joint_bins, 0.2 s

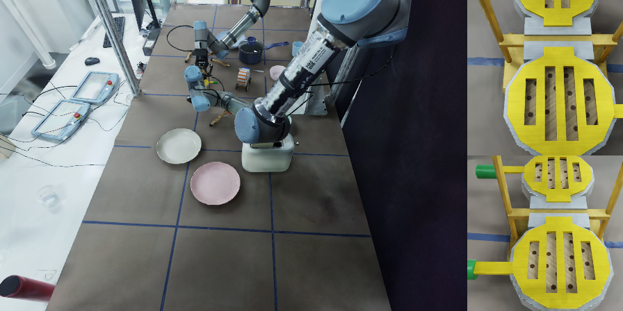R joints 46 -43 40 -9 137 -12, 599 -121 32, -4 61 -79, 100 6 0, 40. L joints -43 -136 -61 -135 -126 16, 585 100 37, 1 -35 -94, -100 -5 0, 23. Camera 371 1121 1008, 1 -57 -82, -100 -4 1

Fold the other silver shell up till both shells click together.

128 128 128 128 128 128 115 124 132 120 121 123 121 0
